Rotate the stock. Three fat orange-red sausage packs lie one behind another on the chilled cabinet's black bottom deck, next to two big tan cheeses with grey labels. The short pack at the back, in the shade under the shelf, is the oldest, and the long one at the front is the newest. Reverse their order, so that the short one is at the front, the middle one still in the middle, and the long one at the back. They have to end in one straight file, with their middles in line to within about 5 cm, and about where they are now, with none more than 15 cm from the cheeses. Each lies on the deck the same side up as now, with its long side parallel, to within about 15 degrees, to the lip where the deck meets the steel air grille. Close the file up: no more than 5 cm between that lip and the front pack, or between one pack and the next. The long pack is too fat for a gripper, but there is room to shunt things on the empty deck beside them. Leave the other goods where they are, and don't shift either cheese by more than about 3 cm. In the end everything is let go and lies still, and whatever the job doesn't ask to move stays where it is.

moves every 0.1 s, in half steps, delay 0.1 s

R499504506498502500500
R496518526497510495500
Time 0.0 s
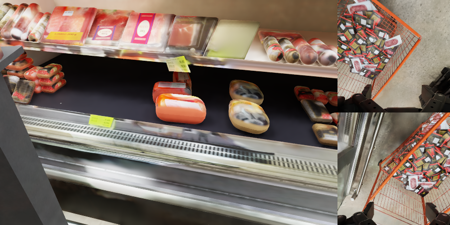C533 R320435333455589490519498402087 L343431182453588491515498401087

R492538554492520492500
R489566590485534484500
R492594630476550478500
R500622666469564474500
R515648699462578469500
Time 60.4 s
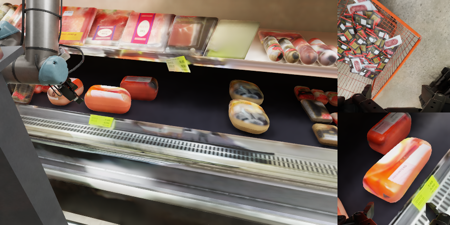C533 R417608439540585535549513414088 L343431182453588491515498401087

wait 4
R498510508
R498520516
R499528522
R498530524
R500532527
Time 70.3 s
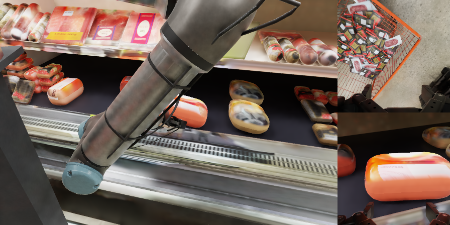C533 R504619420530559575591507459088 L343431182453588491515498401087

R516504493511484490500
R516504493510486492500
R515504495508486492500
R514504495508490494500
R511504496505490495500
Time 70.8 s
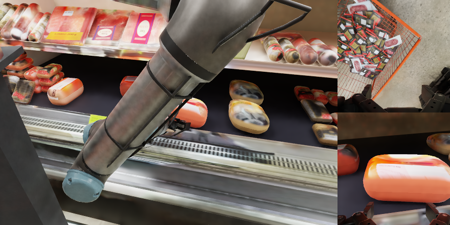C533 R506619419526553580594504467088 L343431182453588491515498401087

R513502497505492495500
R511502496505492495500
R513502497505492495500
R511502496505492495500
R511502496505492495500
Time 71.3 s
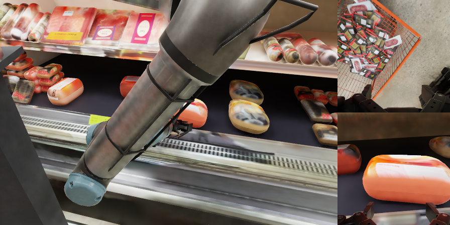C533 R507620419524551583596503471088 L343431182453588491515498401087

R511502496505492495500
R511502496505494495500
R513502497503494495500
R513502497503494495500
R513502497503492495500
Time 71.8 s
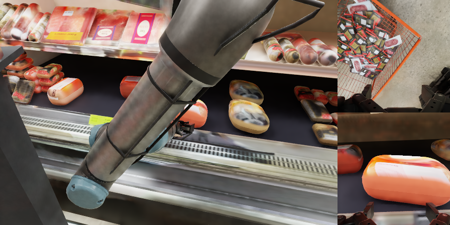C533 R508620418521548585597502475088 L343431182453588491515498401087

R511502496505492495500
R511500496505494497500
R509500498503496497500
R507500497
R506500499
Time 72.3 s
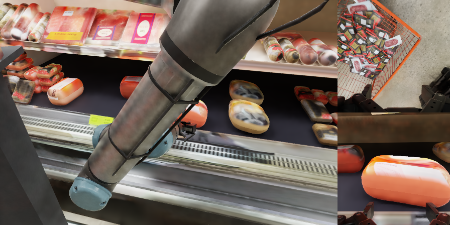C533 R509620418519546587598501478088 L343431182453588491515498401087

R504500499
R504502499
hold
hold
hold
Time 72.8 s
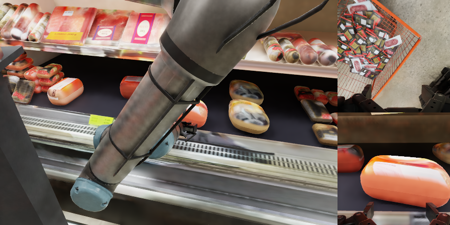C533 R510620418519545587598500478088 L343431182453588491515498401087

hold
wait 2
R499500512
R503502523
R504502536
R507504543
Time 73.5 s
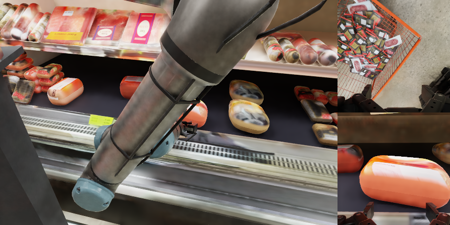C533 R510620419519545587598500478088 L343431182453588491515498401087

R508504547
R507504549
R507504549
R507504543
R507502543
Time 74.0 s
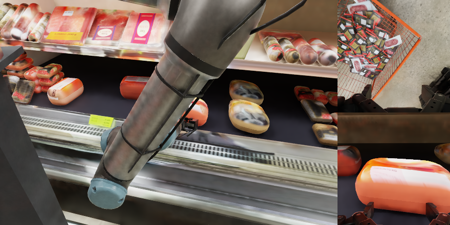C533 R511621425519546587598500478088 L343431182453588491515498401087

R508502543
R510500545
R510500547
R511500550
R511500550
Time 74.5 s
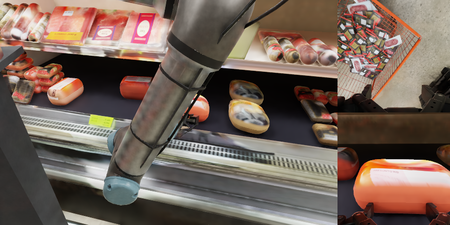C533 R513621432519546587598500478088 L343431182453588491515498401087

R511500550
R510500545
R510500545
R512500546
R512498546
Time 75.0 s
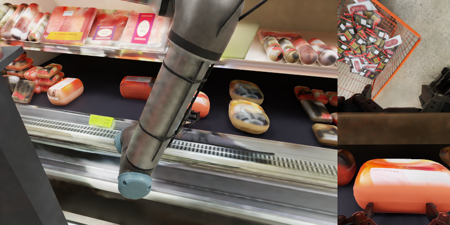C533 R514621439519546587598500478088 L343431182453588491515498401087

R513498548
R513498548
R515498551
R515498551
R514496546
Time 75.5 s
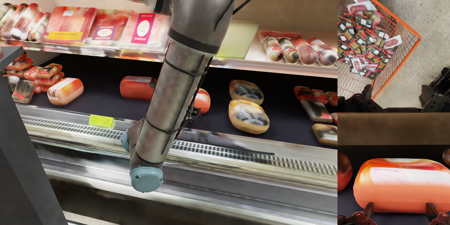C533 R516622446519546587598500478088 L343431182453588491515498401087

R514496546
R514496546
R514496546
R513496548
R513498548
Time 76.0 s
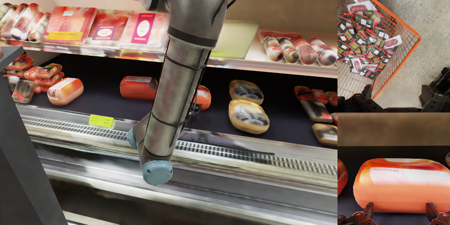C533 R517621452519546587598500478088 L343431182453588491515498401087

R513498550
R513498550
R512498546
R514496546
R514496546
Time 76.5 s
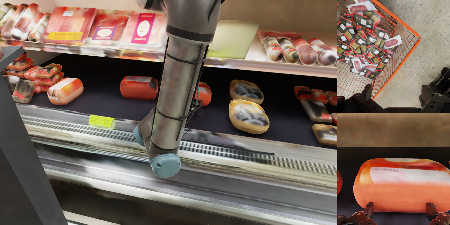C533 R519622459519546587598500478088 L343431182453588491515498401087

R513496548
R515496551
R515498551
R515498551
R513498550
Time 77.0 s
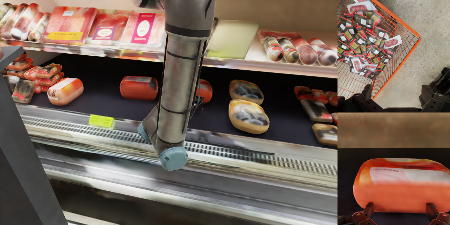C533 R521622466519546587598500478088 L343431182453588491515498401087

R512498546
R510498543
R509498539
R510498537
R508498535
